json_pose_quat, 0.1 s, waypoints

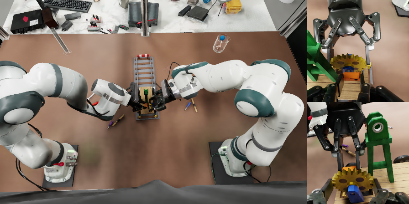R 288 -19 96, -16 84 -52, 98 7 -20, 75. L 278 23 107, -2 -68 -73, -99 -7 10, 33. Camera -154 -9 1117, 41 -2 -91, -3 -100 2
{"right": {"position": [0.288, -0.019, 0.096], "rotation": [0.410, -0.629, -0.605, -0.264], "gripper": 0.075}, "left": {"position": [0.278, 0.023, 0.107], "rotation": [0.282, 0.692, -0.621, 0.237], "gripper": 0.033}}

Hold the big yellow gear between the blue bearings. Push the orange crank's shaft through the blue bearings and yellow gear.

{"right": {"rotation": [0.411, -0.629, -0.605, -0.263], "gripper": 0.036}, "left": {"position": [0.278, 0.015, 0.107], "rotation": [0.282, 0.692, -0.621, 0.236], "gripper": 0.000}}
